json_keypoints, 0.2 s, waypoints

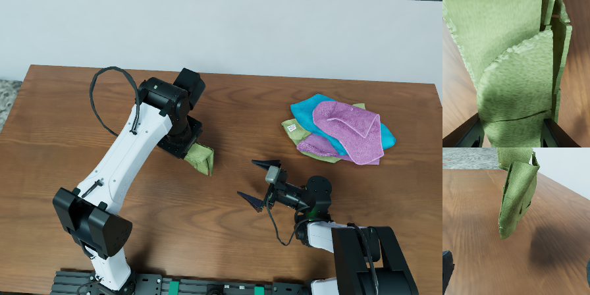R 295 -72 141, 38 92 -10, 92 -38 6, 94. L 348 102 208, 5 -4 -100, 88 -47 7, 39. Camera 53 -8 868, 41 2 -91, 6 -100 0
{"right": {"points": [248.5, -182.5, 153.3, 242.0, -50.6, 138.0, 347.4, -94.1, 145.0]}, "left": {"points": [341.4, 107.3, 327.4, 373.4, 88.6, 209.6, 321.9, 116.2, 205.7]}}

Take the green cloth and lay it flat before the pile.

{"right": {"points": [247.6, -182.6, 154.6, 242.3, -50.8, 137.9, 347.3, -95.2, 145.2]}, "left": {"points": [340.4, 107.4, 328.2, 372.2, 89.0, 210.6, 322.8, 115.3, 206.5]}}
